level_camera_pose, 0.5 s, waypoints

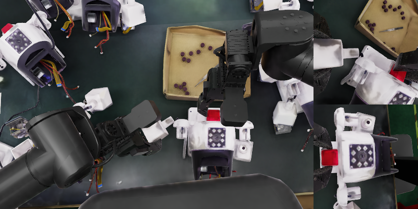R 152 829 123, -2 94 -34, -100 -1 6, 36. L -9 864 80, 47 87 17, 47 -9 -88, 55. Camera 979, 0 98 18, 100 0 0
R538707281498594466400499506036 L498716270547587517547491412055

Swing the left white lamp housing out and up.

R539707281498594466400500506023 L497706271539584537545518413050
